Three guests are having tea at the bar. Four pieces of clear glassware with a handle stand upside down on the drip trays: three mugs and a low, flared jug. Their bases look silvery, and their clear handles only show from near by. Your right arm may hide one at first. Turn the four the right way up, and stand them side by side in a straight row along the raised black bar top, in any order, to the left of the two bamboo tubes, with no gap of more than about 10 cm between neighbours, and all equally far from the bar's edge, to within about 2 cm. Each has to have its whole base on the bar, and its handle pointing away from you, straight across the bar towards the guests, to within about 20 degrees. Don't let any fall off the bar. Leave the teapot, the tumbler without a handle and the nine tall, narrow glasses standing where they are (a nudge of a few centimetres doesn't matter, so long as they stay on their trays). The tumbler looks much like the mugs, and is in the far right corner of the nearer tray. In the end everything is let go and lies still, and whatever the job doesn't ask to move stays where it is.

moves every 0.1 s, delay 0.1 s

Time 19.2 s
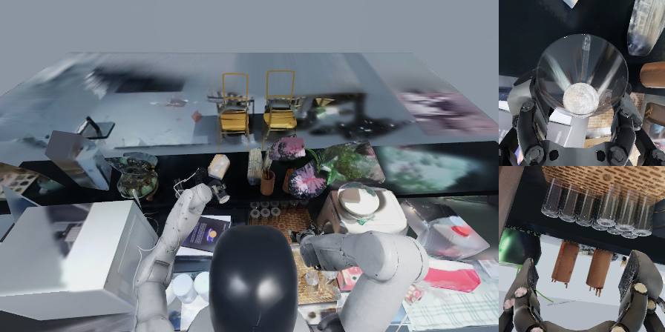C547 R557741373503577564404519482100e576625299 L452726426515567572590460518072e409715318

R529509470481522509500 L471498508511497517490e496508492
R528510469481522510500 L473499509510497515490
R529510468481522510500 L471499512510498516490
R528511466481522510500 L470501515510498515490
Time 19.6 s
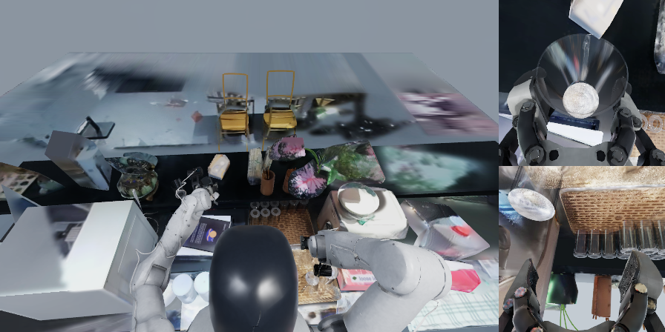C547 R569745359509593537401505511100e582624293 L440725430496557582597481517072e406717315

R528512465481522509500 L472503516509498514490e500508495
R527512465481521509500 L476504515507498511490e504507497
R526512467482520509500 L482504514505498508490
R521510473486516507500 L486502513504498506490
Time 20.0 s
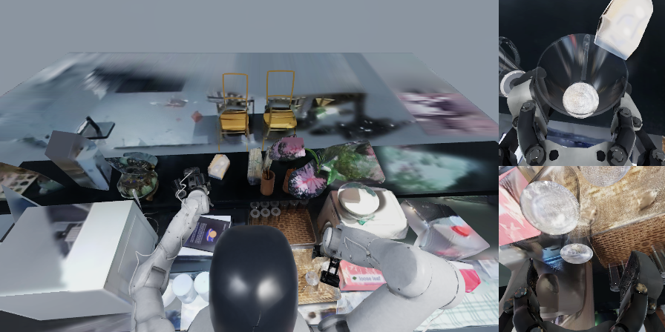C547 R580750345503600507408500540100e587625291 L429726437485546588598496519072e405719314

R516509478489512505500 L490501511503499504490
R507506488494506503500 L496498506502500502490
R502503496 L499497502
R499502498 L501496501
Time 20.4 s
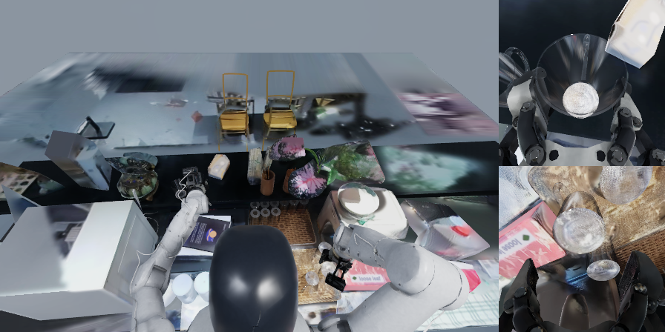C547 R585752340499600498413500549100e590627292 L426728439483544588598499520072e406719314

R499502498 L501496501
R499501498 L501496501
R499501498 L501497501
R499501498 L501498501
R498501499
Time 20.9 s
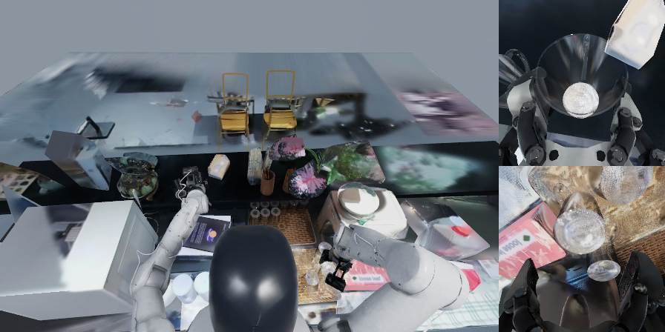C547 R585752340499600498413500549100e590627293 L427727439483543588598499520072e406719314

R498501499
R499501499
R499501499
R499501499
R499501499
R499513499 L501504499
R500524499 L502508498
R500532497 L502513498
R499536498 L501515498
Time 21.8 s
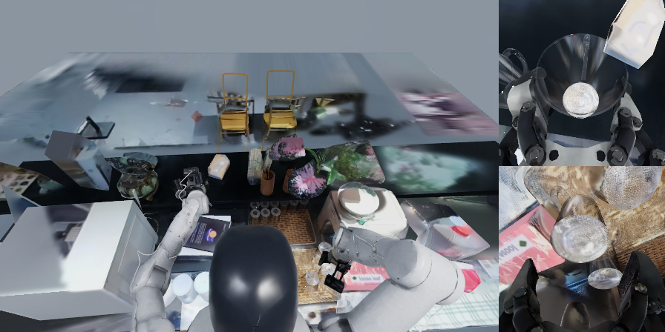C547 R585760340499600499413500549100e592631297 L427729439483543589598499519072e406720314

R499530497 L500513498
R498523497 L500512499
R499512499500500500460 L500507499500500500519
R499506499500500500460 L500506499499500500519
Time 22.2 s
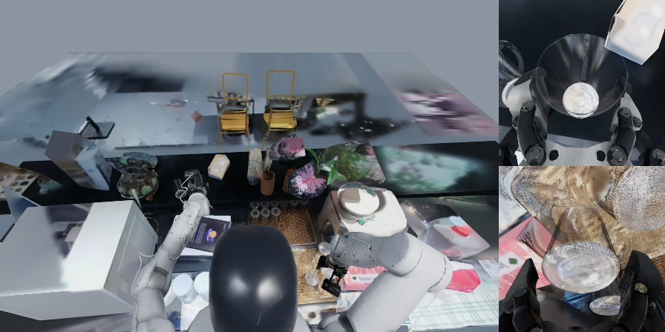C547 R585769339499600498413500549088e595636303 L427732439483543589598499520073e407721313

R499502500500500500460 L500504499499500500516
R499502499500500500460 L500504499
R500484496500500500460 L503497485
R501467493500500500460 L506490472
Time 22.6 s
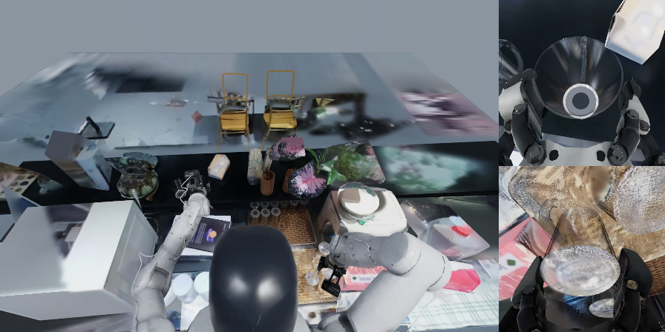C547 R585768338498600497413500549082e594634300 L428731437483543589598499520089e406722312

R497448503505495499490 L519486466496502493500e494509489
R492438511509491498490 L532487466492504487500e503509494
R480444523515485498490 L541488475489505479500
R471455533520479498490 L544492483487505475500
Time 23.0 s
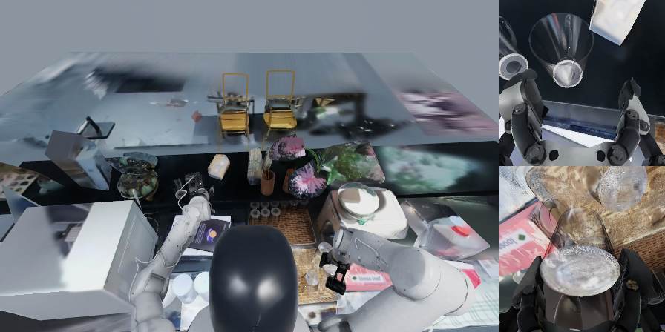C547 R581746342500600508407497538082e589624287 L440726425495554584597484516089e406723311

R463466535521477498490e486488478 L542492487486505474500
R460473535521477497490e488492488 L540494487485506474500
R458479533521476497490 L535497487485506474500e521502507
R456482533520476498490 L533498487485505473500e520504505
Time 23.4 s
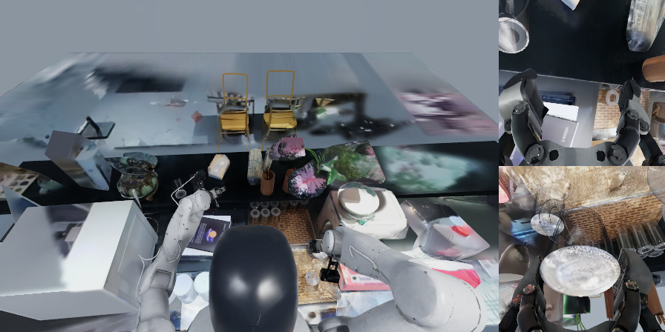C547 R564735356495593538400493502082e585620280 L457724419525566571586451515089e413723314

R454485531520477498490 L531500485484505473510
R453489530520477497490 L528502484484506474510
R452492528519476497490 L526502483484506473507
R451492528519476498490 L524504482484506473500
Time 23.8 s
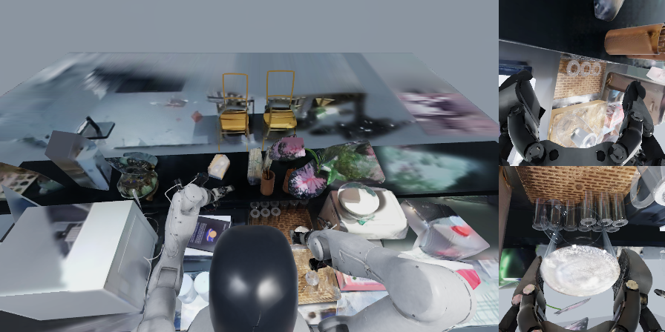C547 R545729369481578560406502467082e583621286 L470723413557563553563425521099e419725315

R450493528519477498490 L521505481484505473500e503509494
R449494528519477498490 L519506480483505473500e500509492
R449495526519477497490 L512509480483505475500
R449496526519478497490 L513508478484506474500
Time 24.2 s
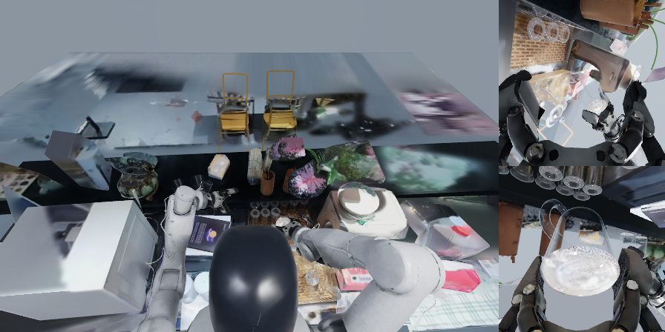C547 R525725380460559570422518440082e577625299 L479723405582545534533412535099e422729313

R449497524518478498490 L512508478485506475500
R451497523517479498490 L509509479485505477500e501513486
R462498518514484498490 L505507483488504482500e495510488
R470499513511488499490 L501511486491503488500
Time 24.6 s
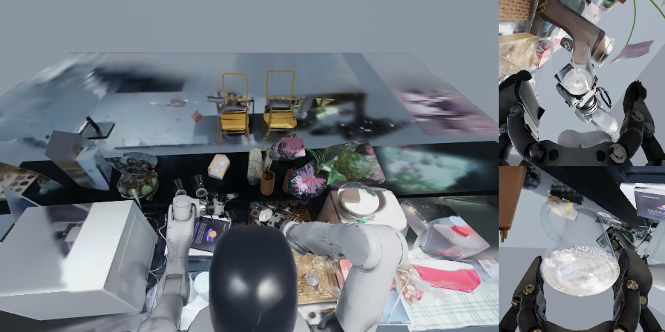C547 R506724389441543569442537427082e570630310 L484724396596520521507413549099e425733309

R484500507505494500490 L501507492495502493500
R494500502 L500504496498501497500
R498499500 L500500498
R498499500
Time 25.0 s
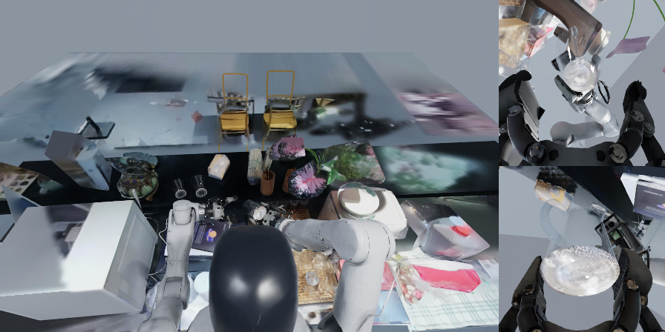C547 R502724391438541567446540426082e567633314 L484726395597515520503415552099e425735307

R498499500 L500501498
L500501498
L500501498
L500501498
L500501498
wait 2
